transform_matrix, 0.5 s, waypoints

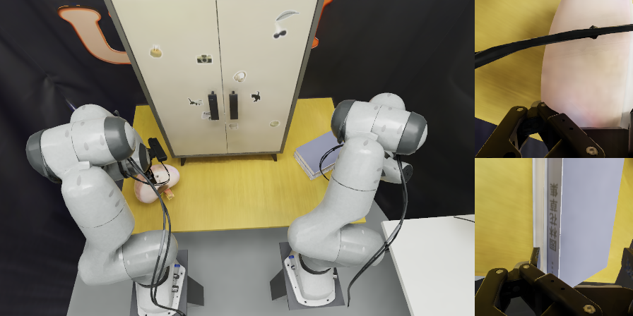R 436 -548 145, 58 28 -76, 69 33 64, 87. L 416 358 152, -8 -3 -100, -89 -46 8, 64. Camera -154 -5 1313, 49 -3 -87, -7 -100 -1
right matrix: -0.430 0.690 0.582 0.436 0.903 0.329 0.277 -0.548 -0.001 0.645 -0.764 0.145; gripper: 0.087
left matrix: 0.458 -0.886 -0.077 0.416 -0.889 -0.457 -0.030 0.358 -0.008 0.083 -0.997 0.152; gripper: 0.064

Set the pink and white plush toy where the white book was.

right matrix: -0.429 0.691 0.582 0.436 0.903 0.329 0.276 -0.548 0.000 0.644 -0.765 0.145
left matrix: 0.830 -0.541 -0.132 0.514 -0.553 -0.829 -0.080 0.418 -0.066 0.140 -0.988 0.128; gripper: 0.025
